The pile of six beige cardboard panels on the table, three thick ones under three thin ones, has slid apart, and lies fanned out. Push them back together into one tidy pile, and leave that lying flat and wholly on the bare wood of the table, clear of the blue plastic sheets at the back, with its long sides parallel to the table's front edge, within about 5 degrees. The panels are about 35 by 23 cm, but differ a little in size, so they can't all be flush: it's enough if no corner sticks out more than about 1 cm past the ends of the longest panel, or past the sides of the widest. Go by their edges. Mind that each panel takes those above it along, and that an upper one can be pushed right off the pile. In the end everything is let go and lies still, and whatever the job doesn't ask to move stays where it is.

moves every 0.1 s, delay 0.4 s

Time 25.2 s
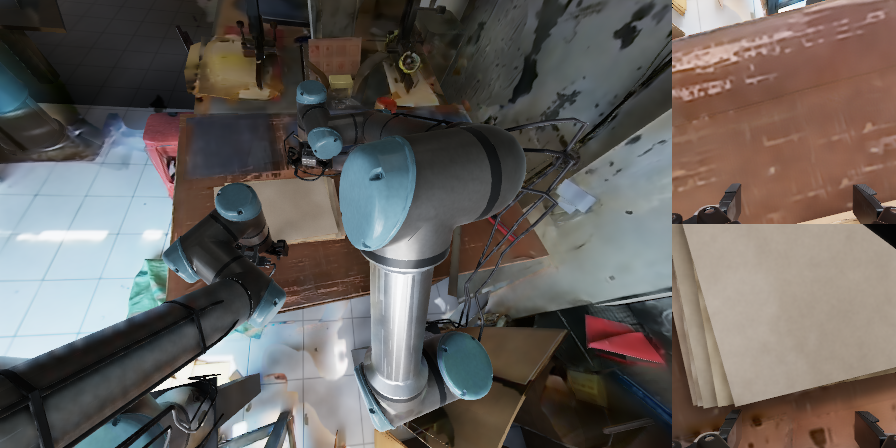C563 R496680397500600498400500507087 L463679317500600501400500508087

R508490498500505500500 L493487503501505500500
R504496499 L498493503
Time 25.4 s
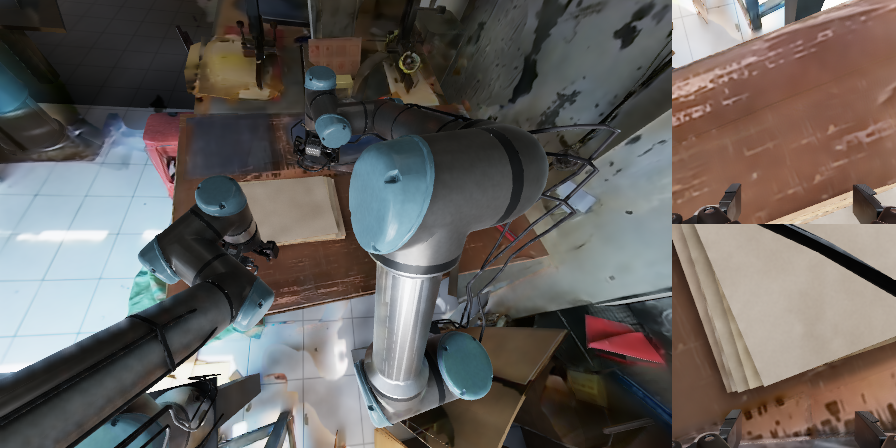C563 R503669398500600498403500523087 L455670316500600501403500523087

R502498499 L500495503
L501497503
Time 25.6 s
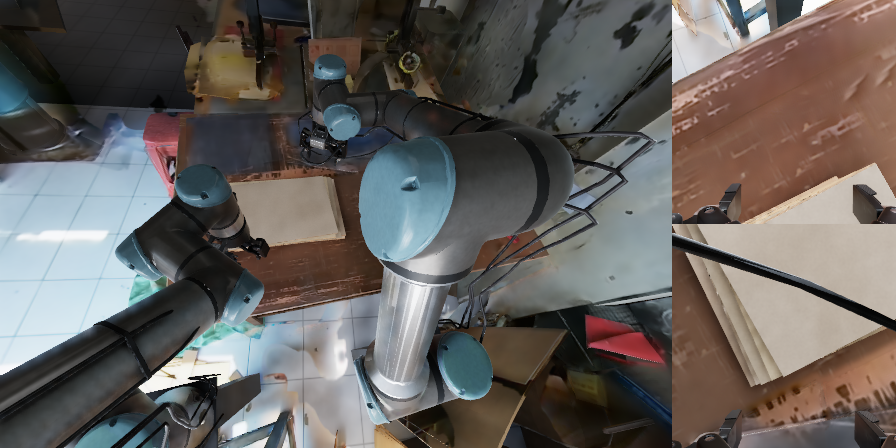C563 R506665398499600499404500529087 L452666316500600501404500530087

L501498502
hold
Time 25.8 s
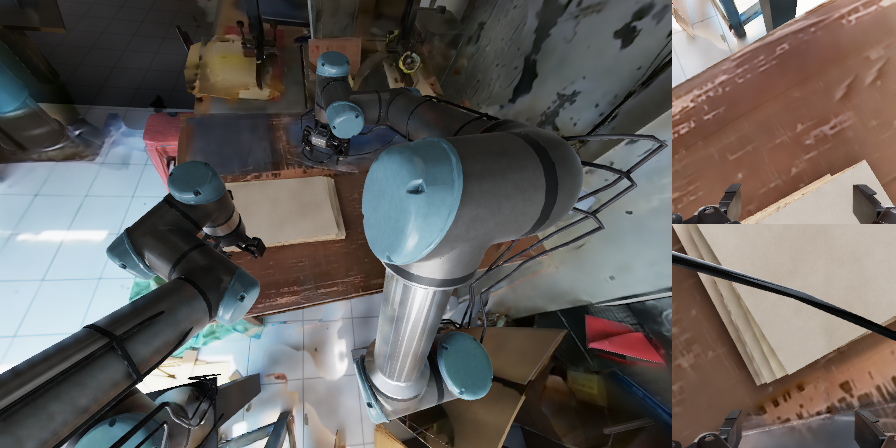C563 R506664398499600499405500531087 L452665316500600501405500531087

hold
hold
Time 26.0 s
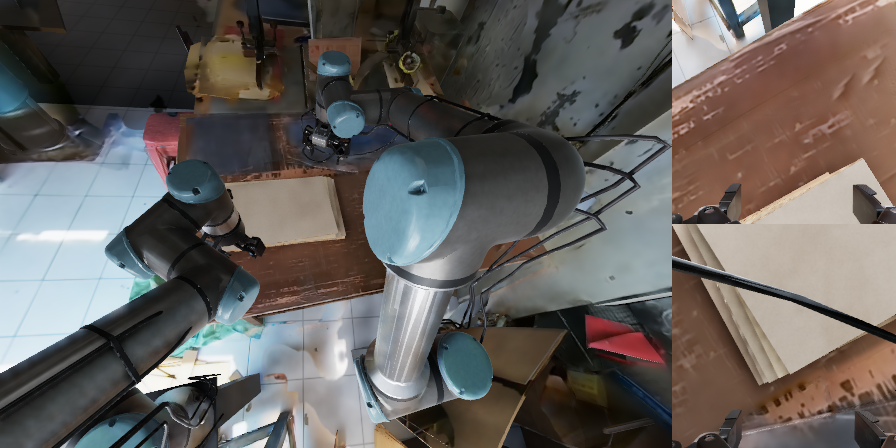C563 R507664398499600499405500532087 L452664316500600501405500532087

hold
hold
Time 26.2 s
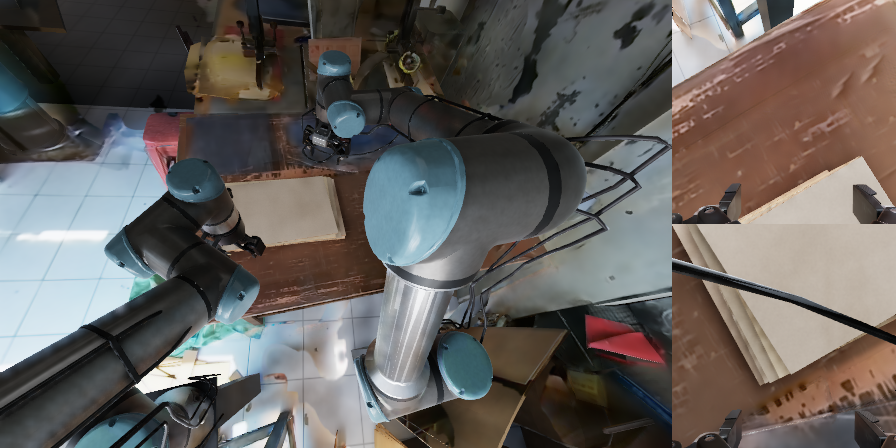C563 R507664398499600499405500532087 L452664317500600502405499532087

R502502496500503500460 L496502503500504500460
R505502492500507500460 L491503506500507500460
R508503488500511500460 L486503510500511500460
R511502485500514500490 L482503512500513500490
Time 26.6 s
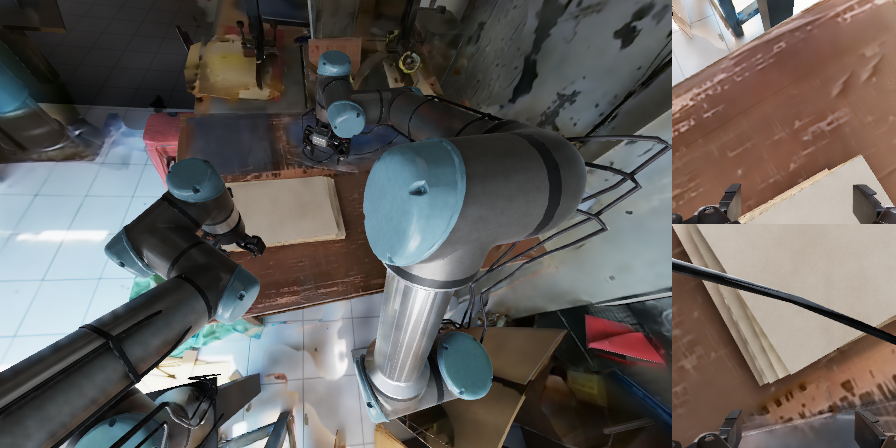C563 R507664398499600499405500532087 L452663317500600502405499532087

R510501487500512500460 L485502511500511499460
R510501487500512500460 L484502511500512499460
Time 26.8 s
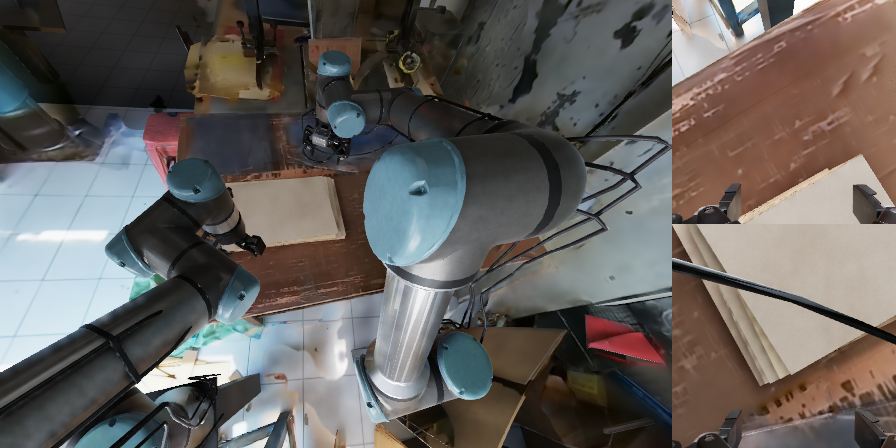C563 R507664397499600498405500532087 L452664317500600502405499532087

R511501486500513500460 L483502512500512500460
R511501485500514500460 L482502513500514500460
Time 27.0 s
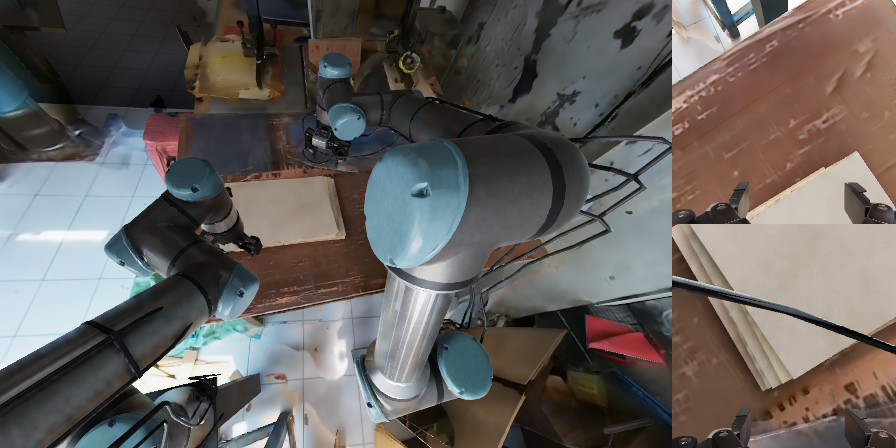C563 R508665395499600498407500537060 L450664318500600502407499538063

R512501484500515500467 L481502514500514500466
R510501487500512500481 L483502512500512500478
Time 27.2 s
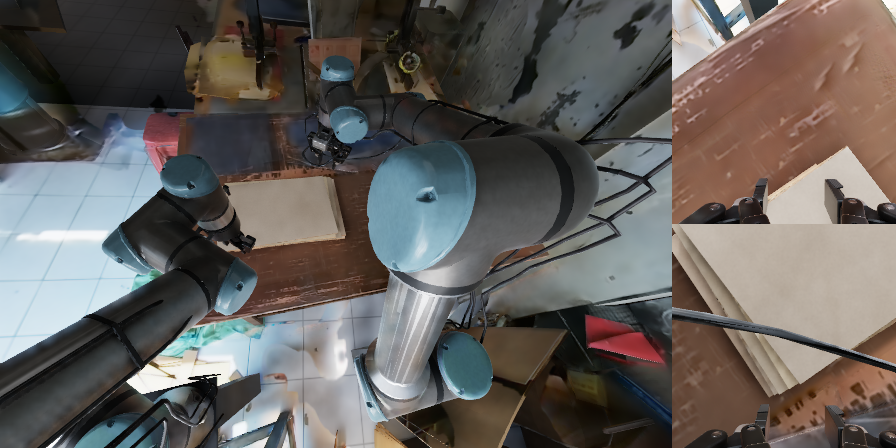C563 R509665394499600498409500541047 L448664319500600502409499541048

R511501487500513500495 L483502512500512500492
R511501486500513500500 L483502512500513500500
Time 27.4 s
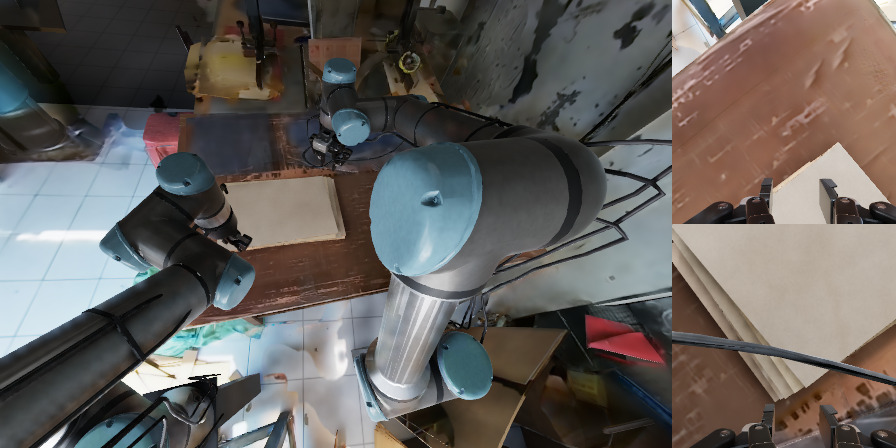C563 R510665392499600498411500545032 L446665321501600502411500545035

R512501485500514500500 L481502513500514500500
R512501484501515500500 L480502514500515500500
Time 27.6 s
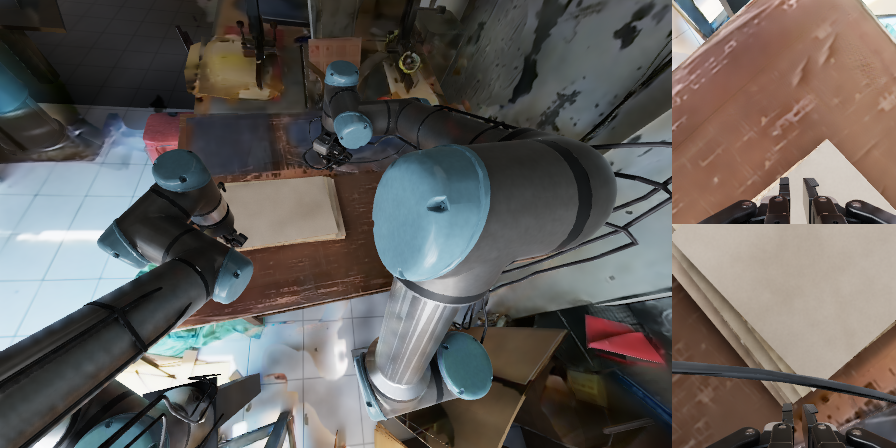C563 R511665390499600498414500551009 L444665322500600502414500551011

R510501487501512500500 L484502512500512500500
R510501487501512500500 L483502512499512500494
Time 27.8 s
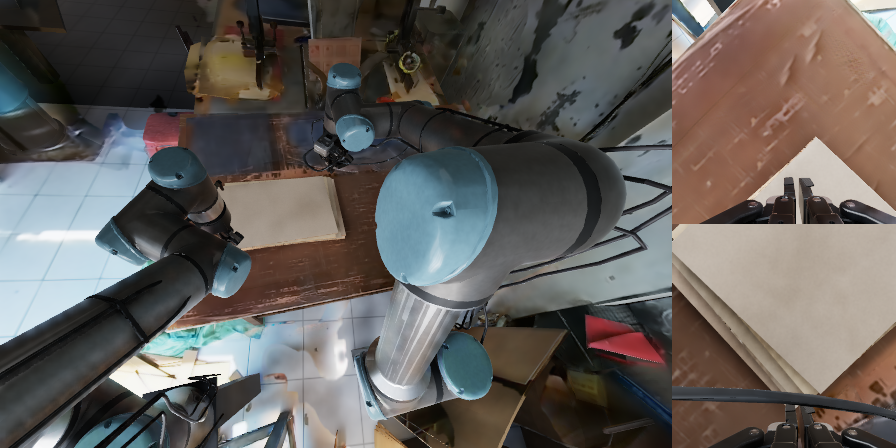C563 R513665389499600498416500555006 L442665324501600502416500555007

R510501486500513500500 L483503512499512500514
R511502485500514500500 L482503513500514500500
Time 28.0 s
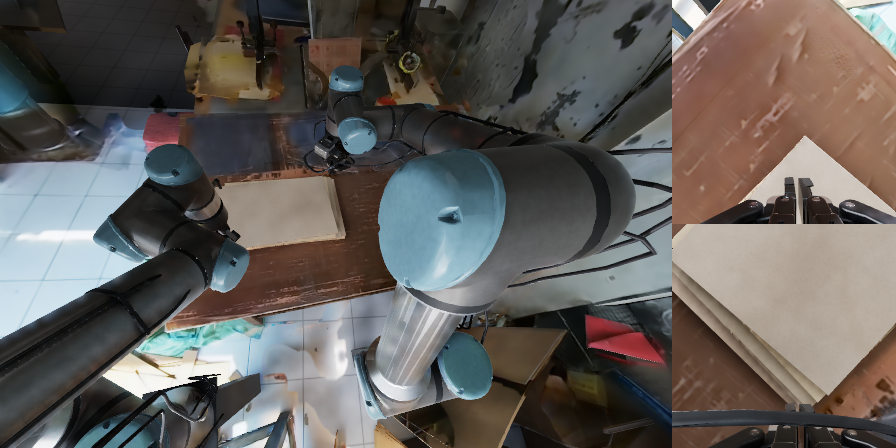C563 R514666387499600498420501559006 L440665325501600502420499559006

R512502484500515500500 L480503514500515500500
R511502487500513500500 L483503512500513500500
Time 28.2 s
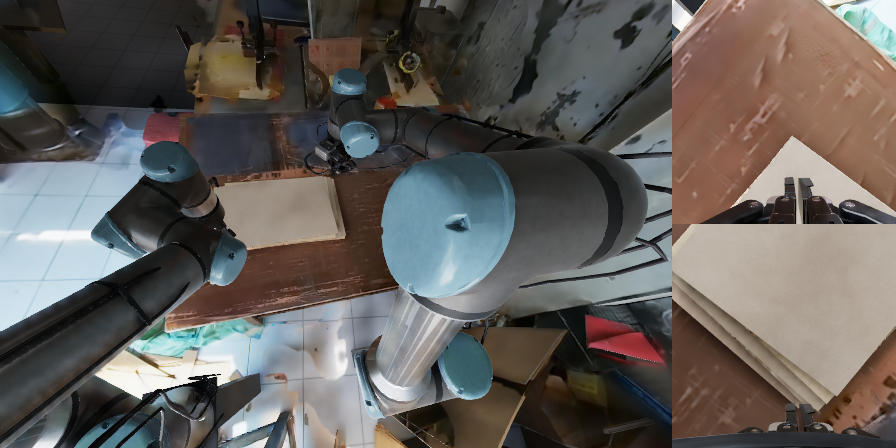C563 R515666385499600498424500565006 L438666327501600502424499565006

R511502487500513500500 L483503512500513500496
R511502486500513500500 L483503512500513500486
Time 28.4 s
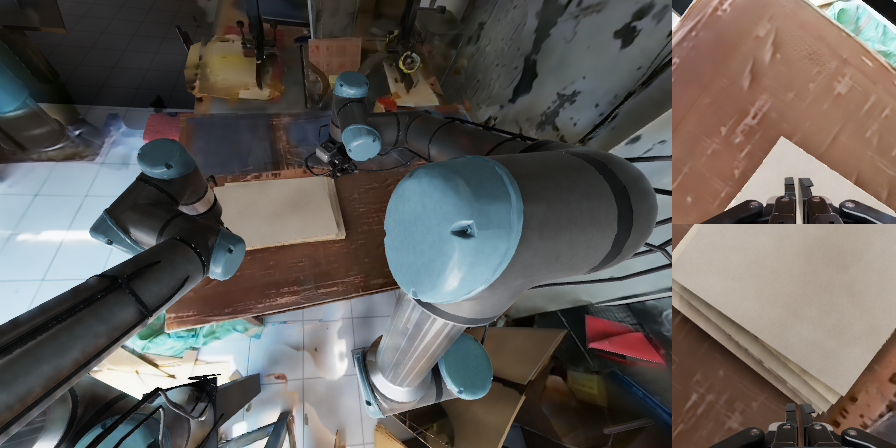C563 R516666384499600498426500568006 L436666328501600501426500568005

R511502485500514500500 L482504513500513500486
R512503484501515500500 L480504514500514500486
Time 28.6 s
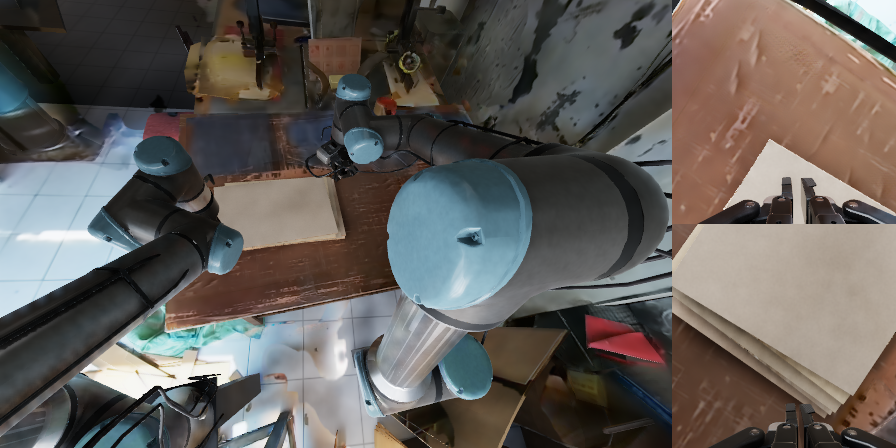C563 R518666382499600498430500572006 L434666330501600501430500572016

R510502486501513500500 L483503512500512499495
R511503486501513500500 L482504512500513499500
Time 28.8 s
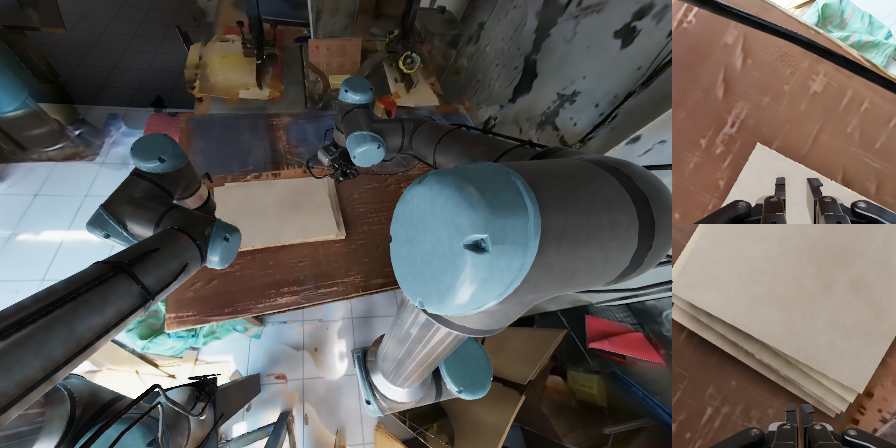C563 R519667380499600498434501575006 L432667331501600501434500576020

R511503486500514500500 L482504512500513499500
R511504485500514500500 L481505513500514500500
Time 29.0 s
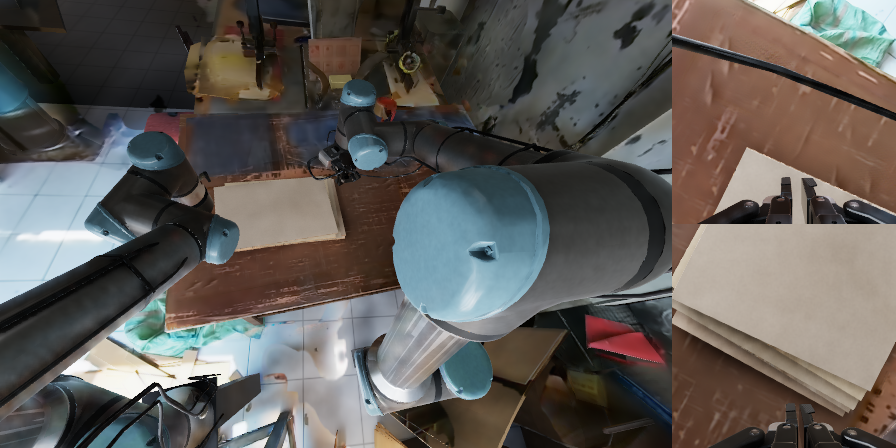C563 R520667378499600498440501580006 L430667333501600501440499580007

R512504485500515500500 L480506514500515500494
R510504487500513500500 L483505512500513500514
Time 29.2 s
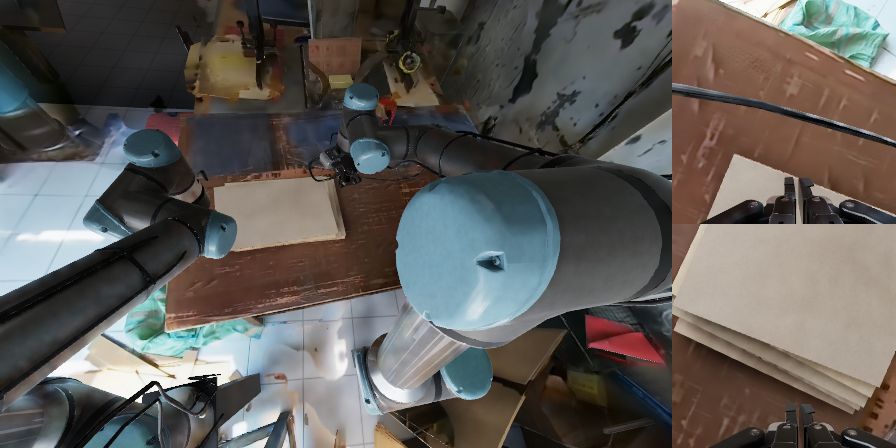C563 R521668376499600499443500582006 L428668334501600501443500582006

R510505487500514500500 L483507512500513500500
R510506487500514500500 L483508512500514500500
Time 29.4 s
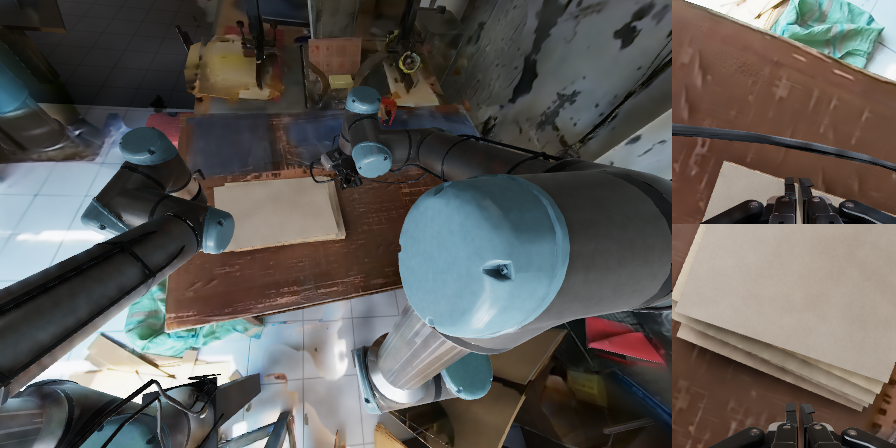C563 R523668374499600499449500586006 L425668336501600501449500586006

R510507486500515500500 L482509512500515500500
R511508485501516500500 L481510512500515500496
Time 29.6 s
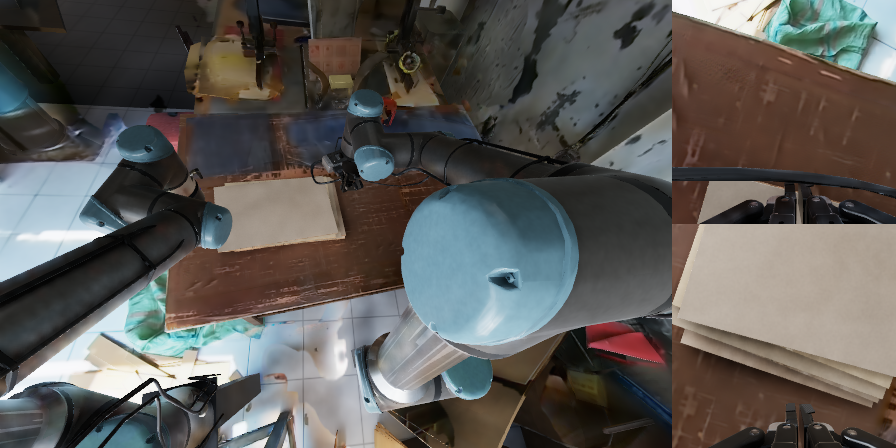C563 R524669372499600499454500589006 L423669338501600501454500589006

R509506488501513500500 L484509510500513500486
R507509490501512500500 L488512508500512500486
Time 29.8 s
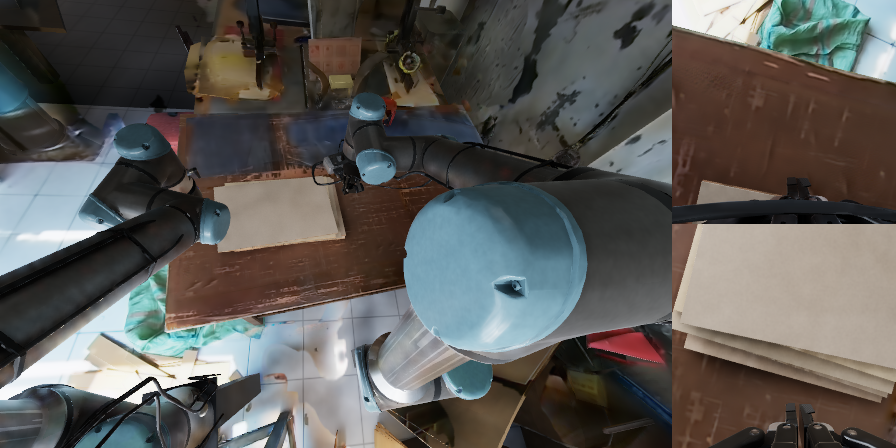C563 R525669371499600499458501591006 L422670339501600501458500591007

R504512493500511500500 L491516506500511500486
R503515495500511500500 L494519504500510500495
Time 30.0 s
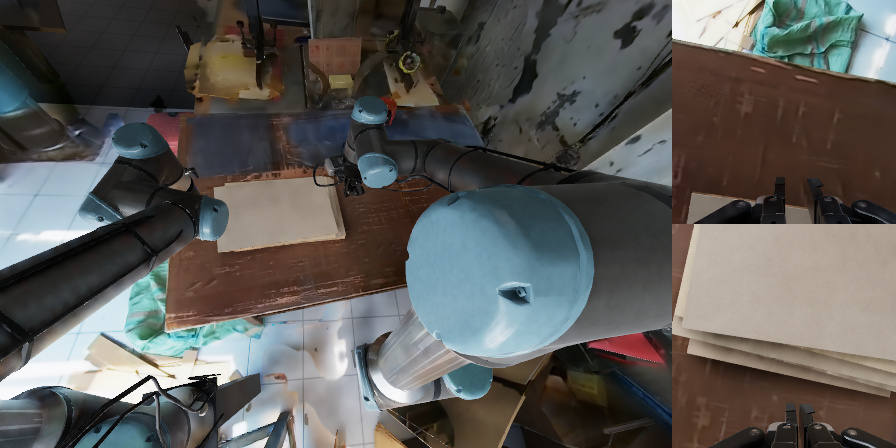C563 R526670369498600499463501593006 L420671340501600501463500593021

R502517496500510500500 L495522503500510500500
R499519497500508500500 L500522502499507500500
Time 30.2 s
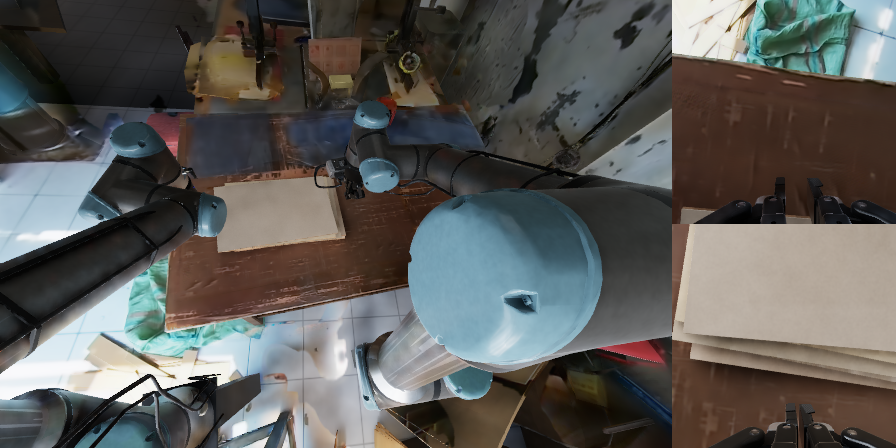C563 R527671367498600499470500595006 L418672342501600501470500595012

R496518498500505500500 L505522501499505500500
R494517498500503500500 L510521500499503500500
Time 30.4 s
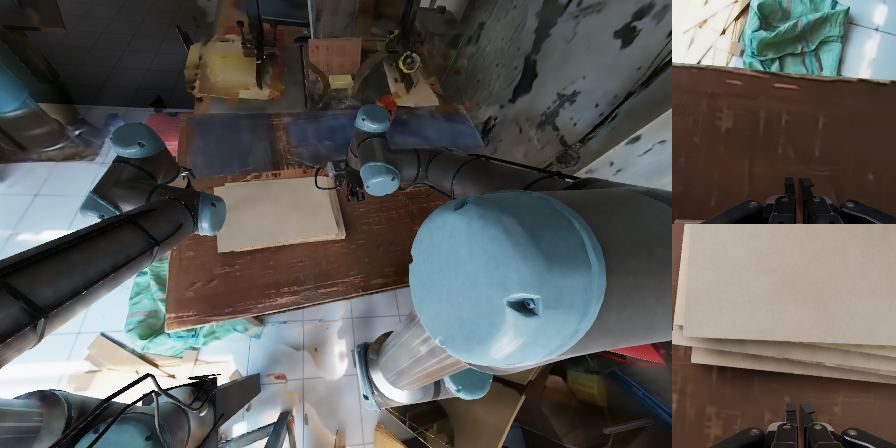C563 R528672367498600500474500597006 L417674343501600501474500597007

R493515498 L512519500
R493511498 L515514501
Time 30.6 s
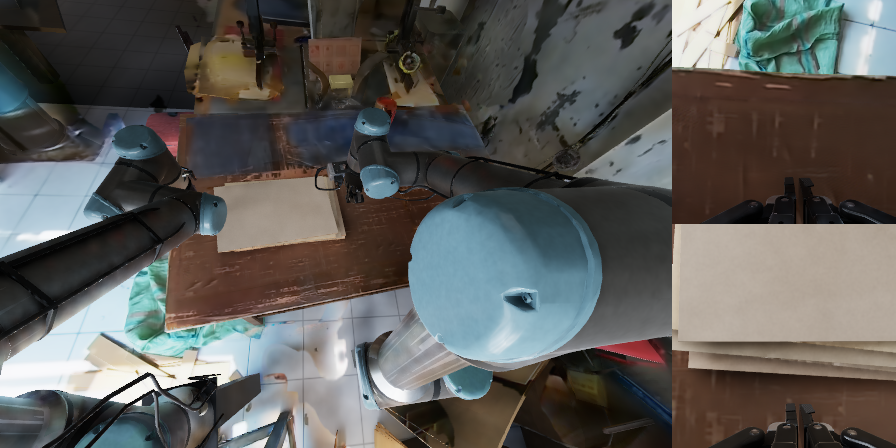C563 R528675366498600500478500598006 L417676344501600501478499598007

R493508498 L518510501
R494505498 L520506502
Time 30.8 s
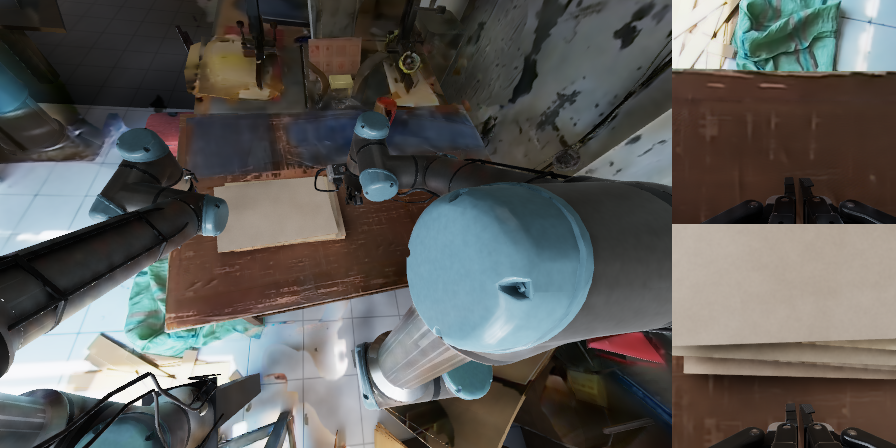C563 R528677366498600500480500598006 L417679344501600501479499598007

R494504499 L522504502
R494503499 L523503503
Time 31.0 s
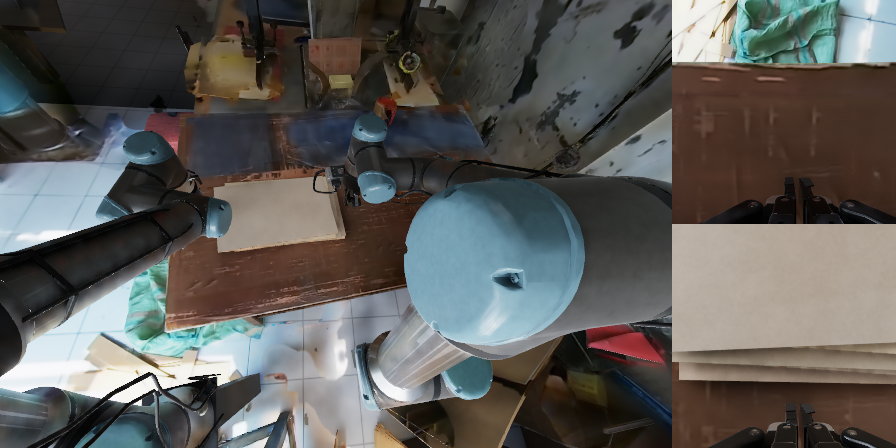C563 R527678366498600500481500598006 L419680344501600501480499598007

R495502499 L522501503
R496502499 L520500504
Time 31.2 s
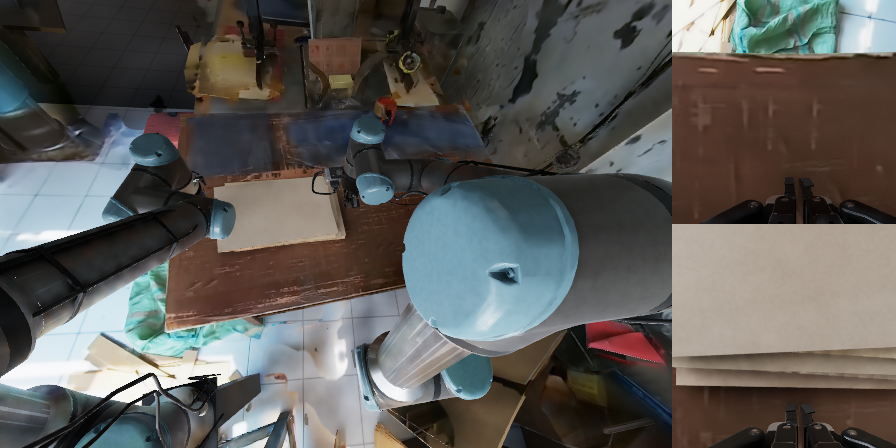C563 R526679365498600500481500598006 L421681345501600501480499598007

R498501500 L518500504
L515500503
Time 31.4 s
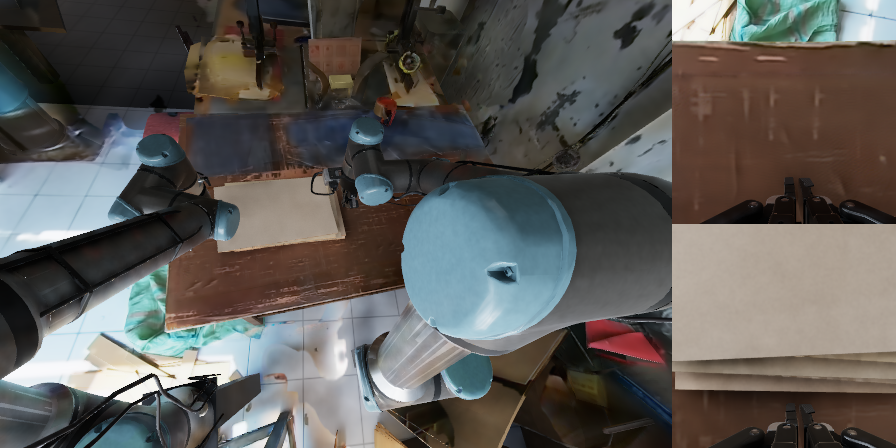C563 R525680365498600500481500598006 L424682345501600500480500598007

L514499503
R499500501500501500509 L512499502500500500509
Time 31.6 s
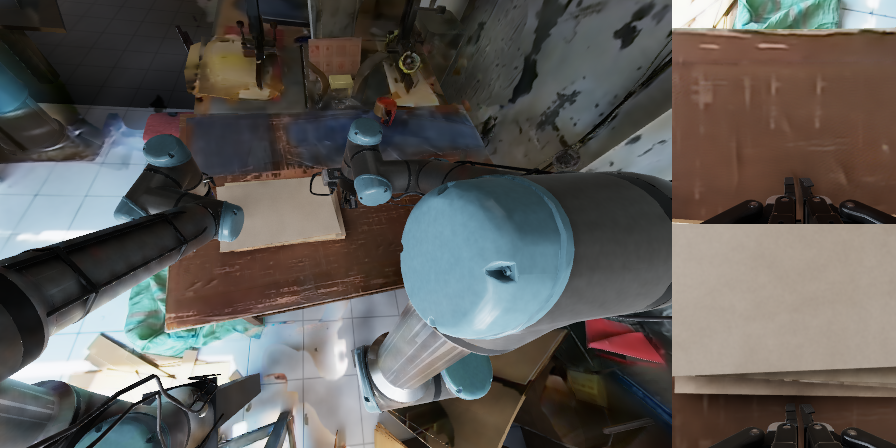C563 R525680365498600499481500598006 L426682345501600500480500598007

R499500501500501500509 L511499501500500500509
R499500501500500500523 L509500501500500500523
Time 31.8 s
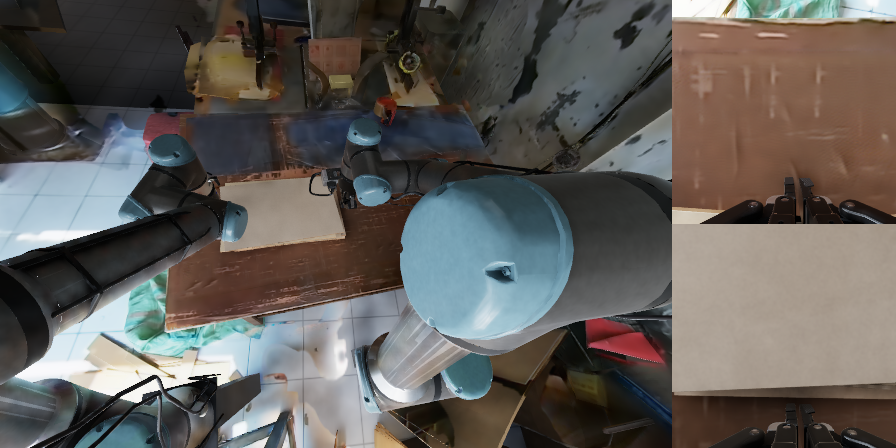C563 R524680365498600499481500598006 L428682346501600500480500598007

R500500501500500500523 L508500500500500500523
R500500501500500500530 L506501500500500500531
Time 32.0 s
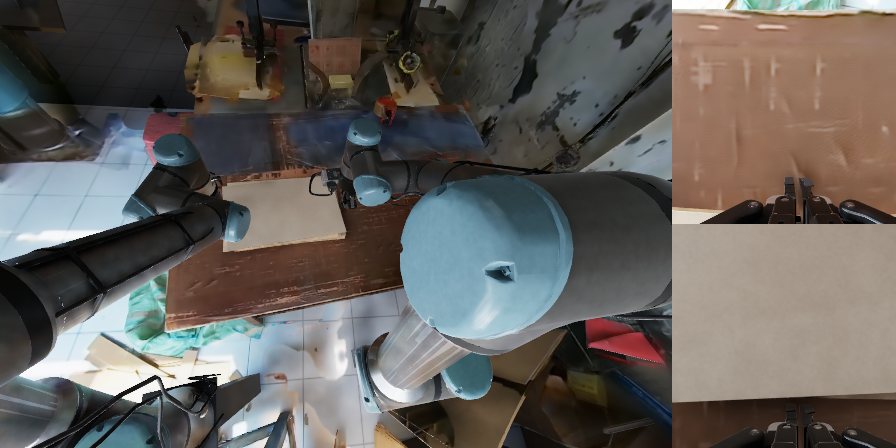C563 R524680365498600499481500598006 L430682346501600500480500598007

R500501501500500500527 L506501500500500500527
R499502501500500500529 L505502500500500499530
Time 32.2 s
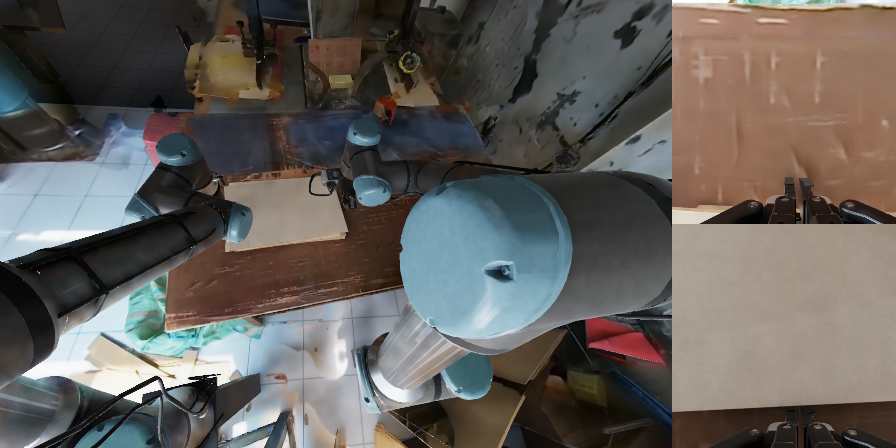C563 R524680365498600499481500598009 L431682346501600501480500598010

R499502501500500500525 L505502500500501499525
R499502501500500501515 L504502500500501499516
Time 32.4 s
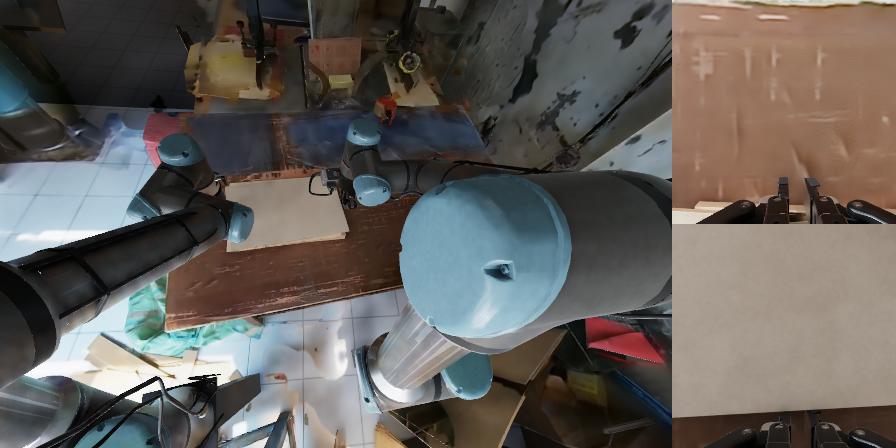C563 R524680365499600499481500598020 L432682346501600501480500598020

R498501501500500501512 L504501499500501499511
R500500500 L502500499
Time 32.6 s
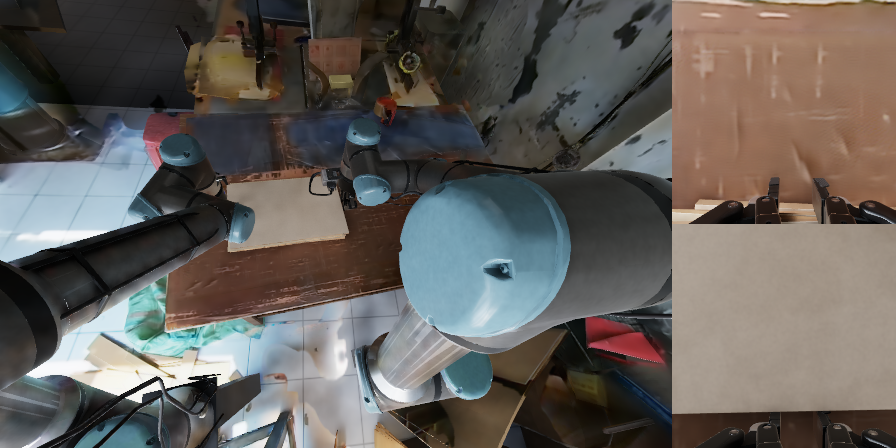C563 R524680365499600499481500598034 L432682346501600501480500598034

R502499501 L500500498
R503499501 L498500498
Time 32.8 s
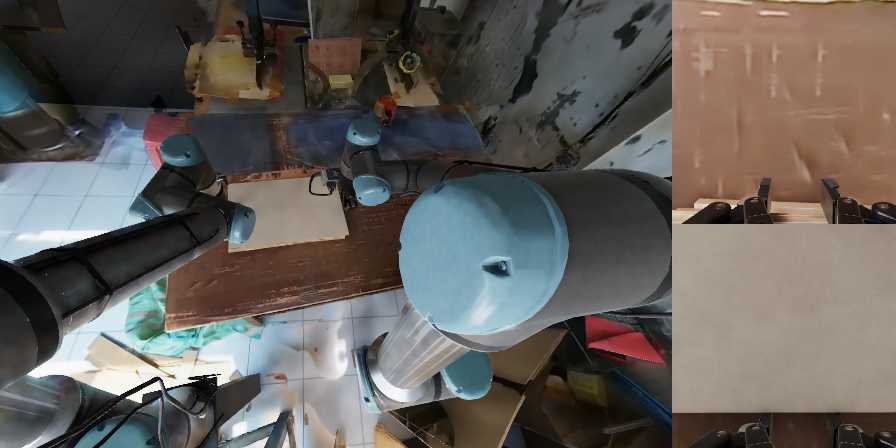C563 R525680365499600499481500598046 L432682346501600501480500598047

R507492501 L494493497
R511486502 L489487496
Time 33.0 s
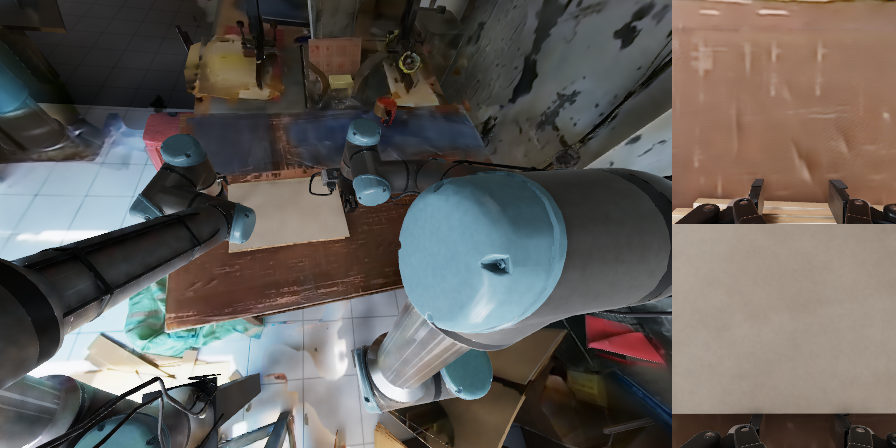C563 R525681366499600499481500598054 L432682347501600501480499598055

R511486501 L489487496
R508489501 L491490496
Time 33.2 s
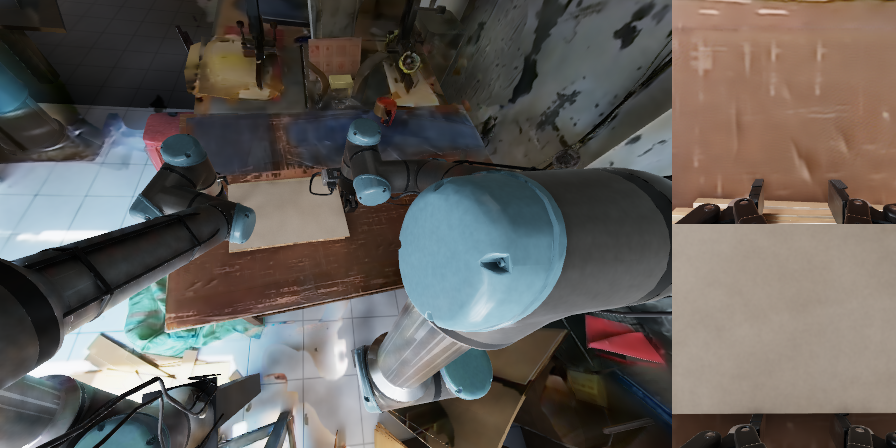C563 R525681366498600499482500598054 L433682347501600501480499598055

R505492501 L494493498
R503496500 L497496499
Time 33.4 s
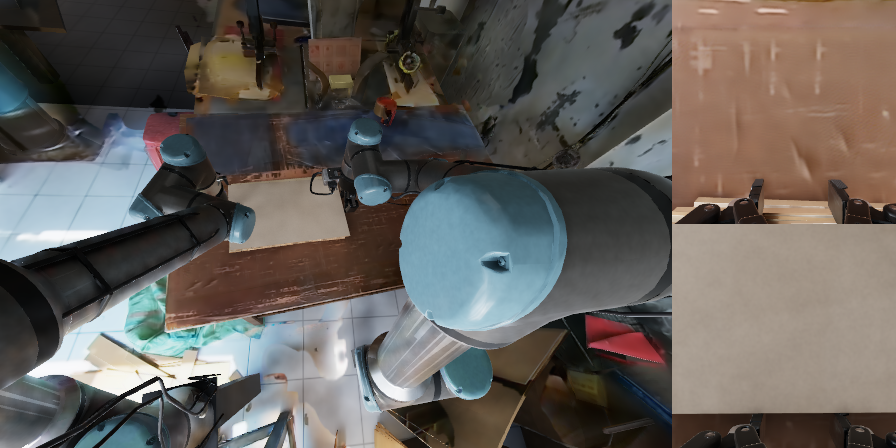C563 R525680366498600499481500598054 L432682347502600501480499598055

R502497500 L498498500
R501498500 L499498500
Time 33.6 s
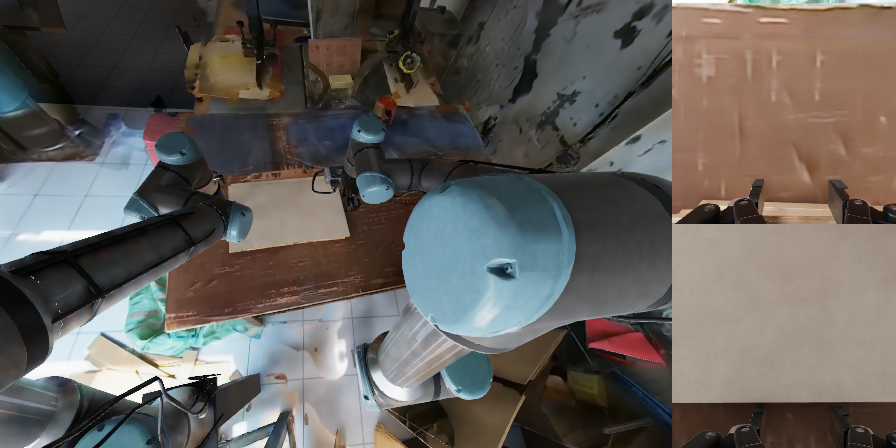C563 R527679366498600499481500598054 L431680346502600501481500598055

hold
hold
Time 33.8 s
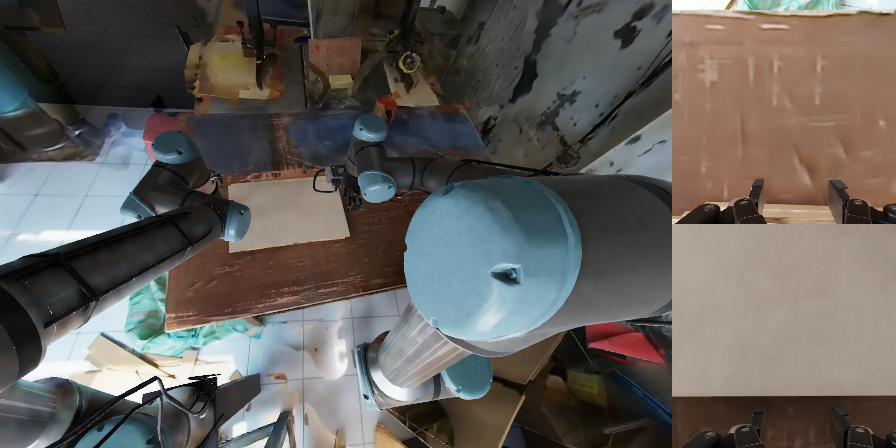C563 R527678366498600499481500598054 L430679346502600501481500598055

hold
hold
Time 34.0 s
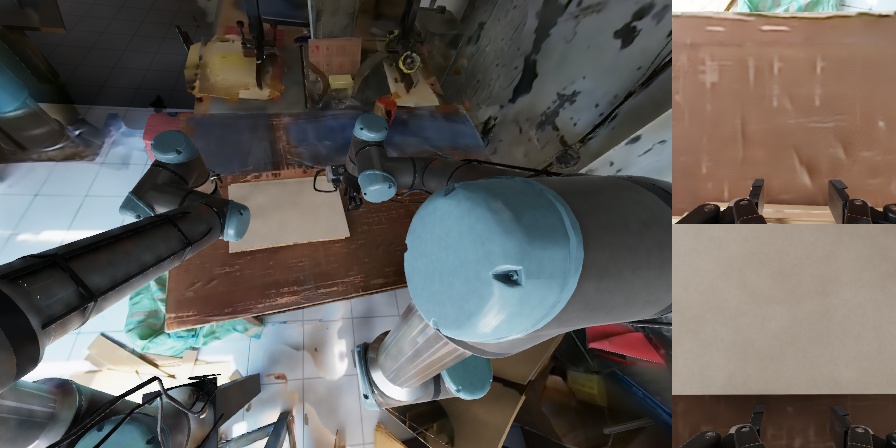C563 R527677366498600499481500598054 L430679346502600501481500598055

hold
hold
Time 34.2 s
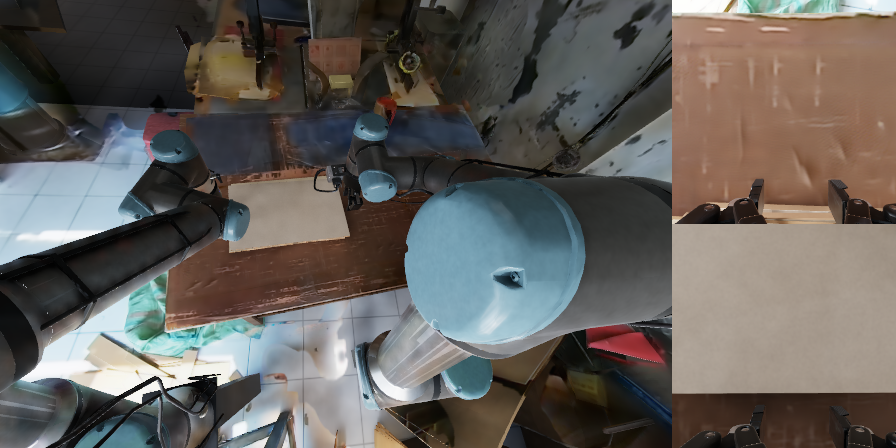C563 R528677366498600499481500598054 L430679346502600501481500598055

R505495501500500500534 L495492499500500500534
R510489502500500500534 L490483498500500500534
R510470515499500505534 L490464485501500495534
R508452528498500510534 L492447473502500490534
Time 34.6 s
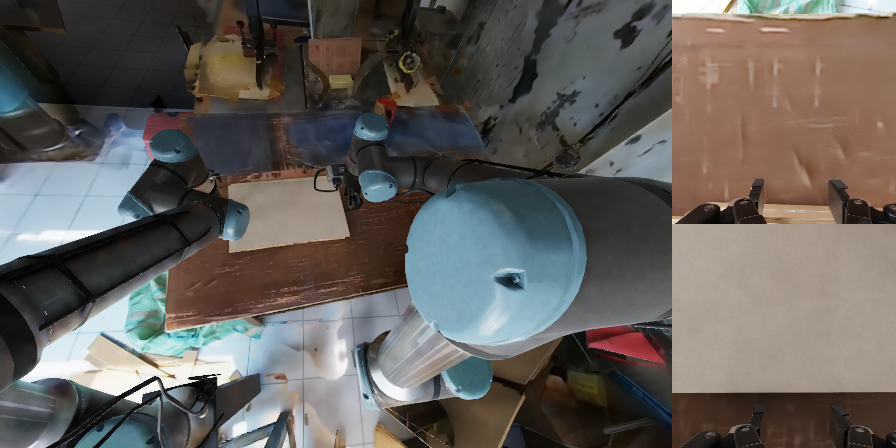C563 R528677366498600499481500598054 L430679346502600501481500598055

R506437539497500515522 L494434461503500485523
R504427546497500518506 L496428451503500482509
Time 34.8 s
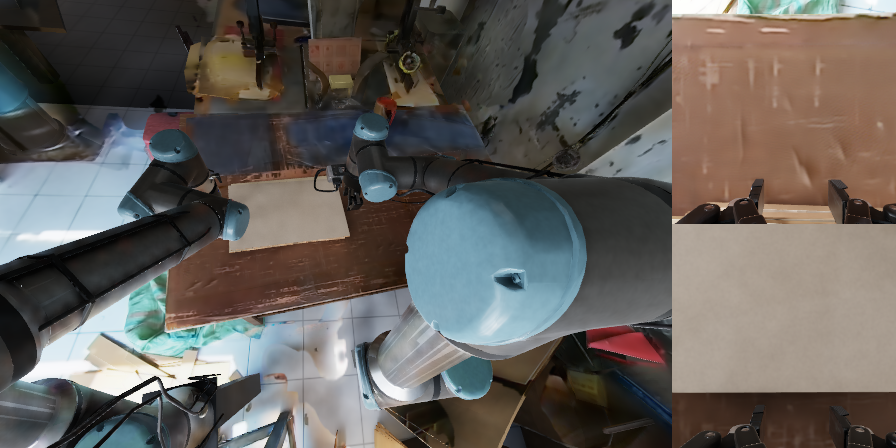C563 R528677366498600499481500598054 L430678345502600501481500598055

R503421550496500520500 L497425446503500481500
R502438539497500515500 L498442457502500485500
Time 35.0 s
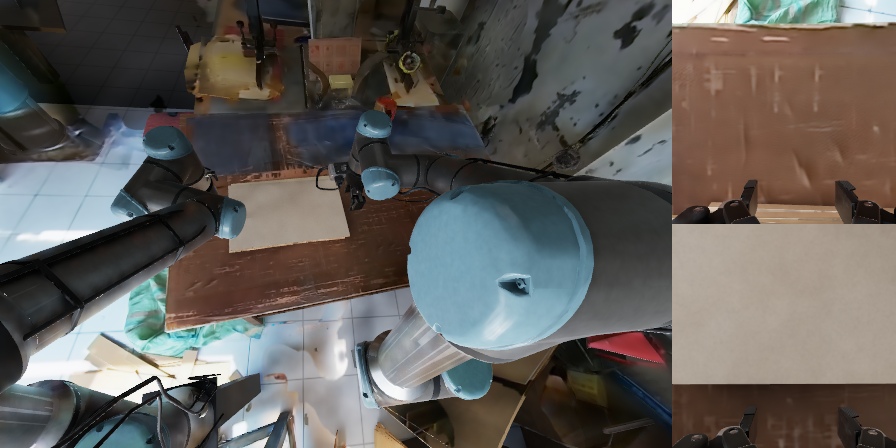C563 R529674367497600499481500598073 L428675345503600501481500598072

R502437540497500516500 L498442457502500485500
R502437541497500516500 L499440456503500484500
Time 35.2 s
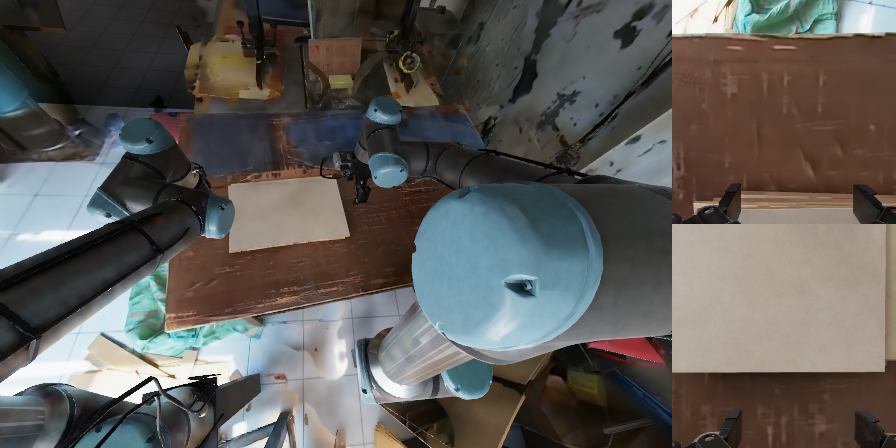C563 R530667372491600498481500598087 L428666341509600502481499598088

R502431545497500518500 L498434452503500482500
R502445536497500514500 L499447461503500486500
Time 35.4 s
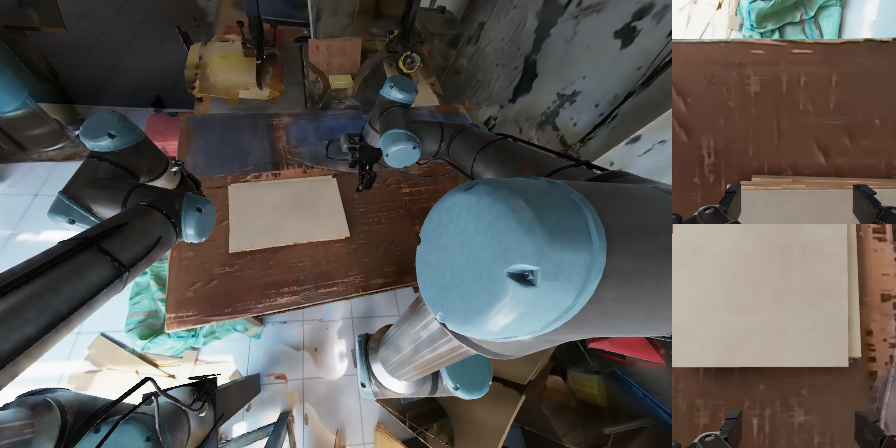C563 R530658377483599496481500598087 L427657335517599504481499598087

R501461525498500510500 L499464471502500490500
R501478515499500506500 L500480482501500494500
